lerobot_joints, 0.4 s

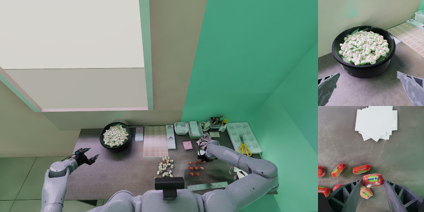R joints 5 -21 -44 -101 133 39 -36, 329 -328 46, 0 1 -100, -3 -100 -1, 29. L joints 153 -21 -139 -84 -54 4 -51, 360 493 202, 70 -41 -58, -52 -86 -2, 83. Camera -56 46 1220, 63 -2 -77, -2 -100 1
{"right_j1.pos": 5.2, "right_j2.pos": -21.3, "right_j3.pos": -43.7, "right_j4.pos": -101.1, "right_j5.pos": 133.0, "right_j6.pos": 39.4, "right_j7.pos": -35.9, "right_grip.pos": 35, "left_j1.pos": 153.2, "left_j2.pos": -21.3, "left_j3.pos": -138.7, "left_j4.pos": -83.8, "left_j5.pos": -53.6, "left_j6.pos": 4.0, "left_j7.pos": -51.0, "left_grip.pos": 100}

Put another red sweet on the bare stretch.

{"right_j1.pos": 0.8, "right_j2.pos": -23.7, "right_j3.pos": -44.2, "right_j4.pos": -93.8, "right_j5.pos": 131.2, "right_j6.pos": 37.1, "right_j7.pos": -30.3, "right_grip.pos": 0, "left_j1.pos": 153.2, "left_j2.pos": -21.3, "left_j3.pos": -138.7, "left_j4.pos": -83.8, "left_j5.pos": -53.6, "left_j6.pos": 4.0, "left_j7.pos": -51.0, "left_grip.pos": 100}
